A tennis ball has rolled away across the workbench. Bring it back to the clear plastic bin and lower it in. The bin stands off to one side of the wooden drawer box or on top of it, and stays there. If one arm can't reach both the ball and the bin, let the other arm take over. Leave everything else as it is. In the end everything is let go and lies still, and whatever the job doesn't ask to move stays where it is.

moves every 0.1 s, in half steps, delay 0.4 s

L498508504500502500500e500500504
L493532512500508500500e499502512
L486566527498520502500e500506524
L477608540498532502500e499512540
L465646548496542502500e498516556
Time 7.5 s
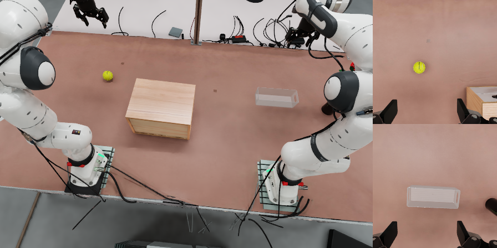C564 R645695455506600494600494500089e636626340 L390686475500600506599501485089e375623353

L455676549496550504500e494522567
L449698543496556504500e493526573
L446708532496560504500e491530575
L445708516496562504500e489532573
L448702501496562504500e486534569
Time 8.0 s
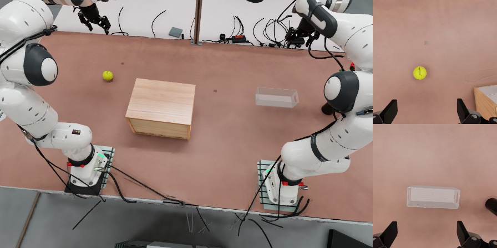C564 R645695455506600494600494500089e636626340 L388702480500600505595501470089e375624358

L449688489496560504500e486534563
L455666481496556502500e486532555
L462640476498550502500e487528545
L471606478500542502500e488522533
L479568483500530502500e491514519
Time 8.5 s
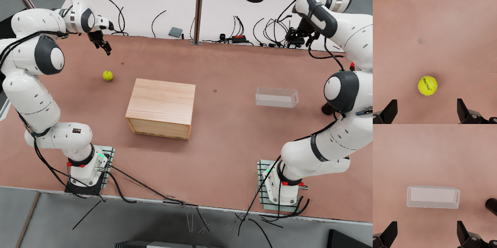C564 R645695455506600494600494500089e636626340 L379742485501600501578501438089e373630372

L485530489500518502500e494504506
L490504497500512502500
L492492501502508502500
L492492501502506502500
L492492501502506502500
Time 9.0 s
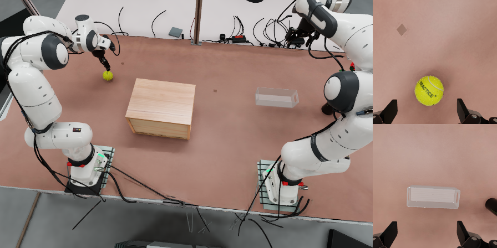C564 R645695455506600494600494500089e636626340 L373767481501600499560499420089e371636381

L492492499502506502500
L494492498
L496492498
L500492496
L502494496
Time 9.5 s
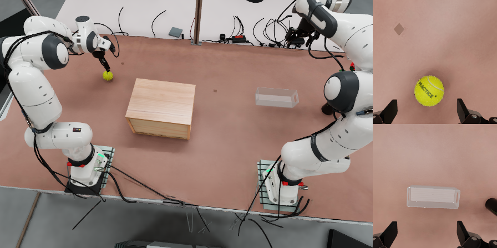C564 R645695455506600494600494500089e636626340 L373768481501600499558499419089e371636382

L502494494
L502498494
L500500494
hold
hold
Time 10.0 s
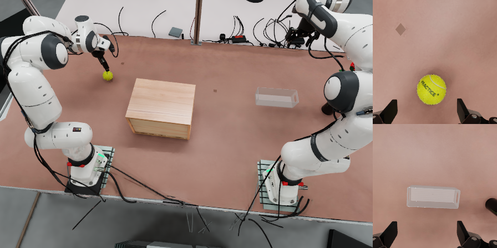C564 R645695455506600494600494500089e636626340 L372767482500600500557500418089e371636381

hold
hold
L498530498
L496560496
L494582494
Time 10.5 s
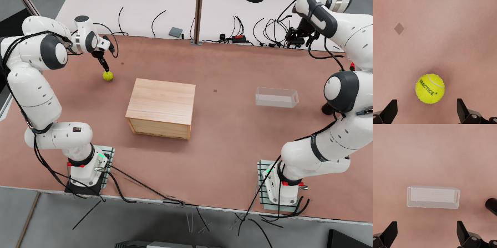C564 R645695455506600494600494500089e636626340 L372767481500600500557500418089e371636381

L494582498
L494582504
L497574510
L497566512
L497558512
L495550512
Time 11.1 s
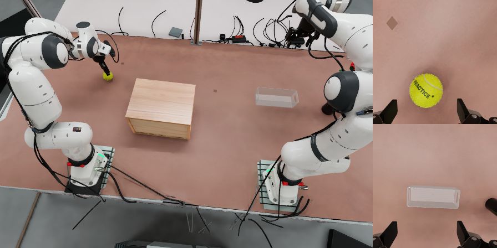C564 R645695455506600494600494500089e636626340 L372775478500600500557500418089e370637383

L495544514
L495540514
L495538514
L493538514
L493538516
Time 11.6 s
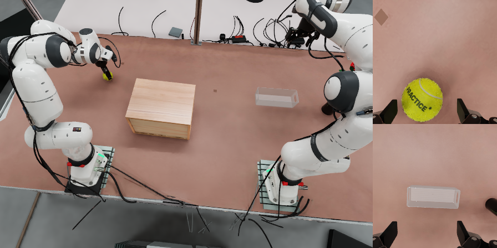C564 R645695455506600494600494500089e636626340 L372784478501600500556500417089e370641388

L493532516
L493528516
L493522516
L493520518
L493518518
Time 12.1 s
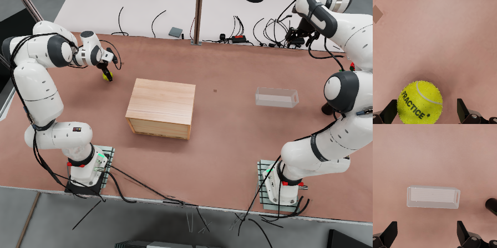C564 R645695455506600494600494500089e636626340 L372787477501600500556500417089e370643389

L493518518
L493518516
L495516512
L499510508
L500502504
L502496500
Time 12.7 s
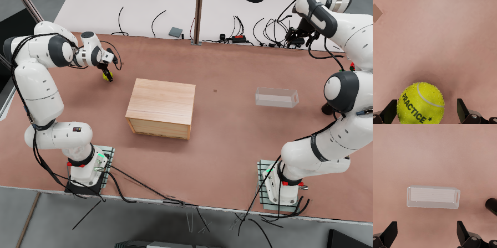C564 R645695455506600494600494500089e636626340 L372789478501600500556500417089e370644391

L502494498
L504494496
L502494494
L502494494
L500494494
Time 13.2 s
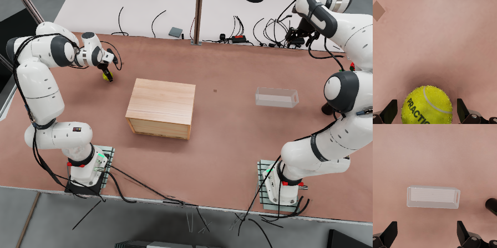C564 R645695455506600494600494500089e636626340 L371791480501600500556500417089e369646393

L500494494
L500494494
L500494494
L500494494
L500496494
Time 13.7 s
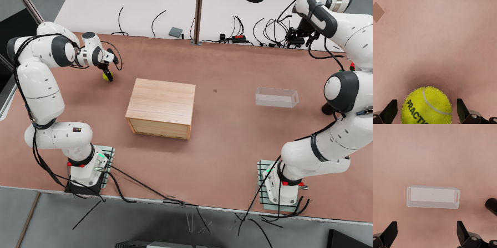C564 R645695455506600494600494500089e636626340 L371791480500600500556500417089e370646393

L499498492498500500460
L499498492498500500460
L500500494498500500460
L500500496500500500460
L500500498500500500460
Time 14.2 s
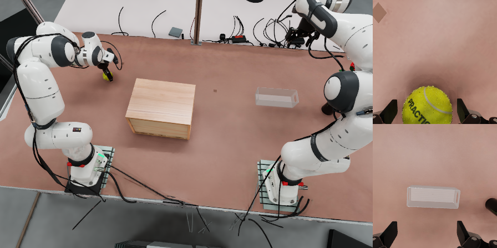C564 R645695455506600494600494500089e636626340 L371791480500600500557500418088e370646393

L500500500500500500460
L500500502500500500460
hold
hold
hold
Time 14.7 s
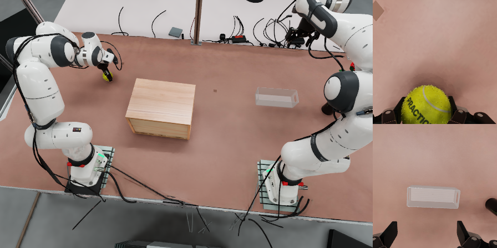C564 R645695455506600494600494500089e636626340 L371791479500600500557500418066e370645392

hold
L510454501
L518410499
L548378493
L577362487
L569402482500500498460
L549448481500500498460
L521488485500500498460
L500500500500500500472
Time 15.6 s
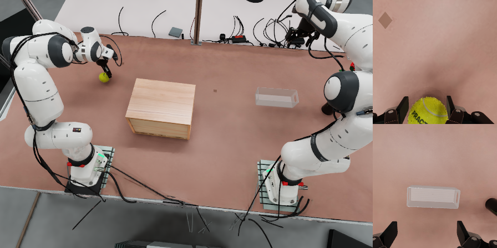C564 R645695455506600494600494500089e636626340 L374780480499600500557500418056e371641388

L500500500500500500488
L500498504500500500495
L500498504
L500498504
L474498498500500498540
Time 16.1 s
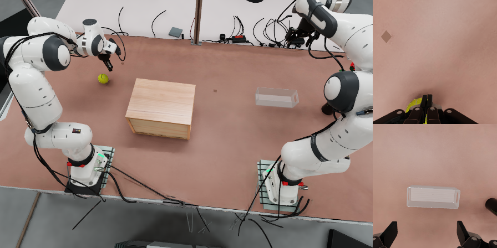C564 R645695455506600494600494500089e636626340 L381769477499600500557501418005e374635380

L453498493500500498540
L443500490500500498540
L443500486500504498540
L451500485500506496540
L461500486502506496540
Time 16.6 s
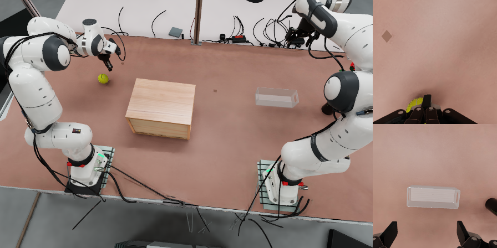C564 R645695455506600494600494500089e636626340 L380769478499600500557501418009e374635380

L469500490502506496532
L475500492502506496519
L482500495504506496506
L484502497504506496500
L484502497504506496500
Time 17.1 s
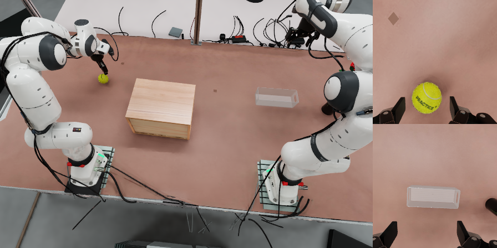C564 R645695455506600494600494500089e636626340 L370769475498600499559500419076e371634379

L482502497504506496500
L484500499504504496500
L490500501504504496500
L494500502504506496500
L498500504504506496500
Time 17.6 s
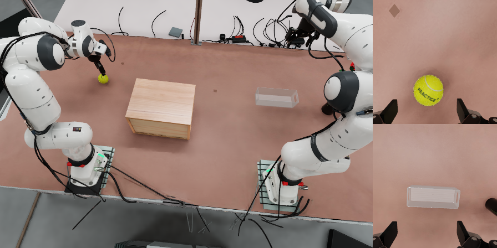C564 R645695455506600494600494500089e636626340 L366769474498600499558500419088e370633378

L500500504504506496500
L500502502502504496500
hold
L504500502
L506500502
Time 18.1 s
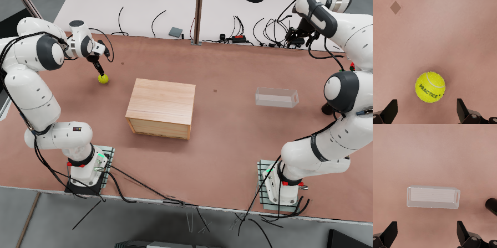C564 R645695455506600494600494500089e636626340 L365769474498600499558501418088e369633377

L506500502
L506500502
L504500502
hold
hold
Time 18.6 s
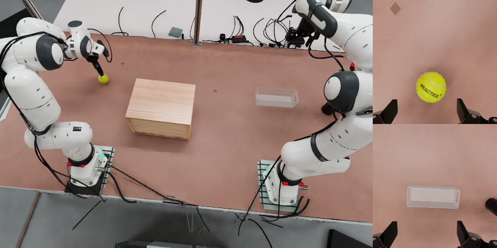C564 R645695455506600494600494500089e636626340 L364769474499600500557500418088e369633377

hold
L498530500
L500558500
L500580500
L500576502
L498576504
L499568508
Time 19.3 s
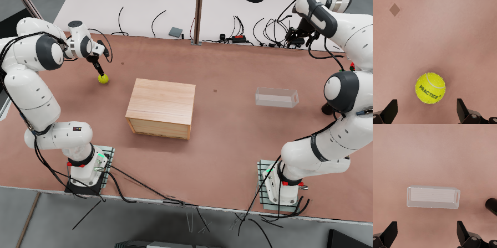C564 R645695455506600494600494500089e636626340 L365770474500600500557500418088e369634378

L497560508
L497554510
L497548510
L497542510
L495540510
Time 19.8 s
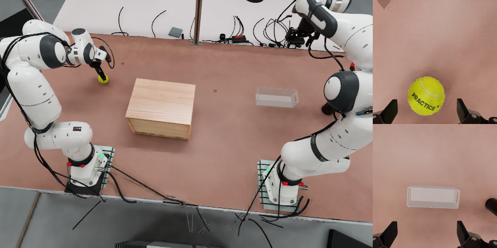C564 R645695455506600494600494500089e636626340 L365780472500600500557500418088e369637383

L495538512
L495538512
L495536512
L495532512
L495526512
